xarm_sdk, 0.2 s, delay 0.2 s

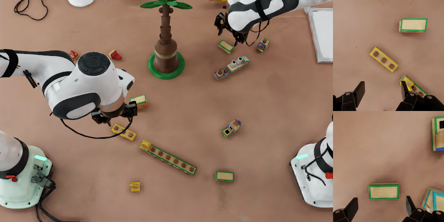R 524 -247 57, 0 1 -100, -67 -74 0, 82. L 111 169 164, 0 -1 -100, 22 -97 1, 65. Camera -236 -6 1048, 40 2 -92, 0 -100 -2
right.set_servo_cartesian([523.6, -247.4, 57.1, -179.8, 0.4, -42.3])
right.set_gripper_position(783)
left.set_servo_cartesian([110.8, 169.3, 164.4, 179.6, 0.3, 12.9])
left.set_gripper_position(616)

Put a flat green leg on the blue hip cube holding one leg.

right.set_servo_cartesian([523.1, -248.3, 25.4, -179.9, 0.1, -42.3])
right.set_gripper_position(784)
left.set_servo_cartesian([110.9, 169.4, 164.3, 179.6, 0.4, 13.0])
left.set_gripper_position(614)
